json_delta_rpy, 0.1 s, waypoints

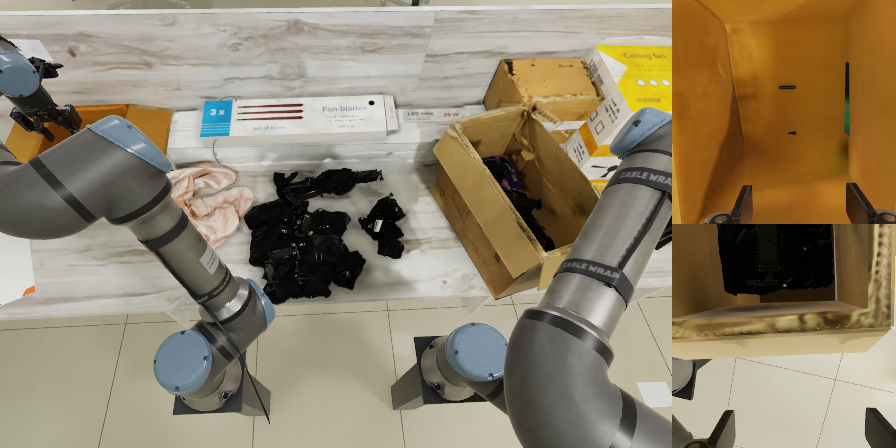R 154 -604 340, -9 6 -99, 23 -97 -8, 88. L 574 688 244, 0 0 -100, 5 -100 0, 65. Camera -150 11 1007, 50 -3 -87, -4 -100 2

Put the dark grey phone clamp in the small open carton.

{"right": {"position": {"x": 0.3, "y": -0.2, "z": 0.0}, "rotation": {"roll": 0.0, "pitch": 0.1, "yaw": 0.0}}, "left": {"position": {"x": -1.8, "y": 0.6, "z": 3.1}, "rotation": {"roll": 0.0, "pitch": 0.1, "yaw": -0.1}}}
